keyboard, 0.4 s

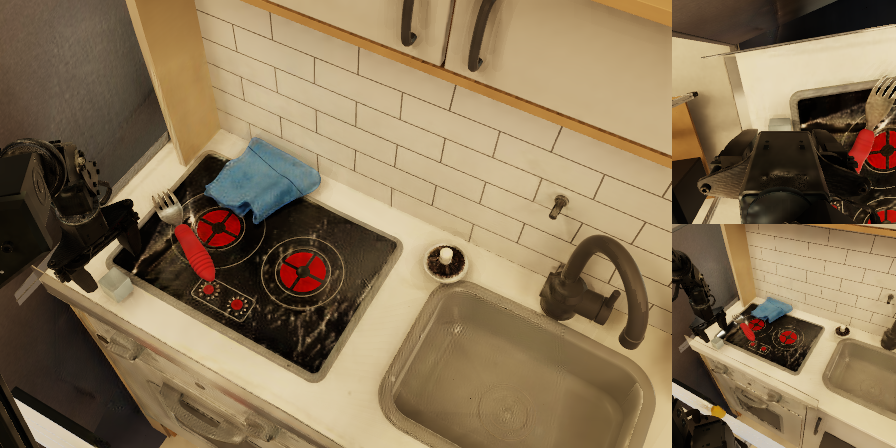R -236 612 369, -2 100 1, 63 0 77, 51. Camera 729, 0 83 56, 100 0 0

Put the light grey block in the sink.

> d2 f8 s2 e1 x1
